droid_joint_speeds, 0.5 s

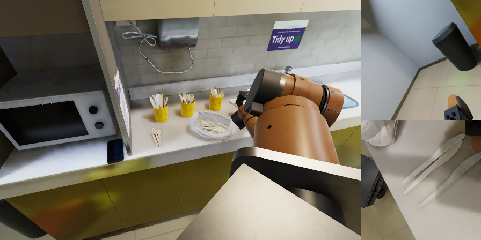R joints 103 -84 148 83 -54 -46 -126, 440 -997 33, 14 24 -96, 30 92 27, 31, tips -97 -79 144, -89 -107 149, -67 -125 145, -37 -90 43, -19 -109 34. L joints -84 -73 -134 33 -72 -84 41, 565 510 -243, 86 31 -41, 31 -95 -8, 151, tips -95 46 167, -183 208 115, -160 232 110, -37 90 43, -18 109 35. Torso joints 608. Base. Head -45 38. Camera 77 -41 689, 56 -55 -61, -71 -71 -1

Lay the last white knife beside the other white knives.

[-0.08, 0.06, -0.12, 0.11, 0.13, -0.17, -0.02, 0.80, 0.000, 0.000, 0.000, 0.000, 0.000, 0.000, 0.000, 0.000, 0.000, 0.000, 0.000, 0.000, 0.000, 0.000, 0.000, 0.00, 0.00, 0.00, 0.00, 0.00, 0.00, 0.00, 0.00, 0.000, 0.000, 0.000, 0.000, 0.000, 0.000, 0.000, 0.000, 0.000, 0.000, 0.000, 0.000, 0.000, 0.000, 0.000, 0.000, 0.000, 0.000, 0.002, 0.00, 0.00]
